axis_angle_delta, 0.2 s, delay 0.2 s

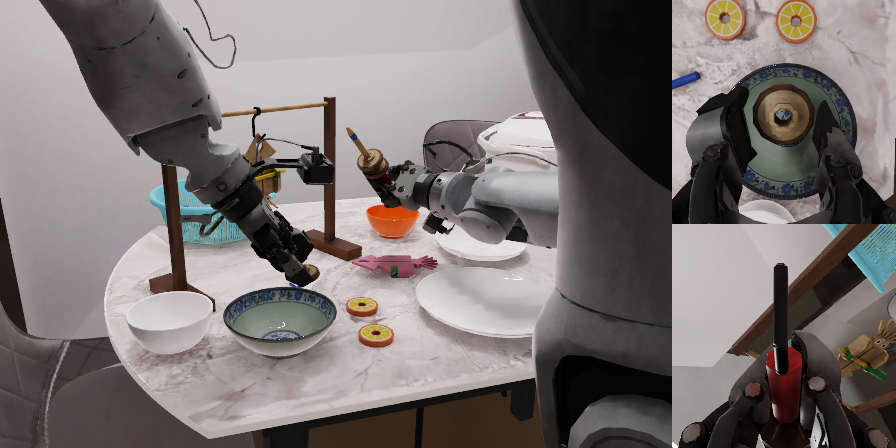R 490 -128 165, 100 5 -1, -4 74 -67, 7. L 349 148 113, -26 -54 -80, -89 46 -2, 45. Camera -193 560 407, 71 -63 -32, -66 -75 0

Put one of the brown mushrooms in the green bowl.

right position: 0.0 0.0 0.0; gripper: 0.0
left position: -0.9 0.9 -4.2; rotation: 0.78 -0.20 -0.59 4.5; gripper: 3.4
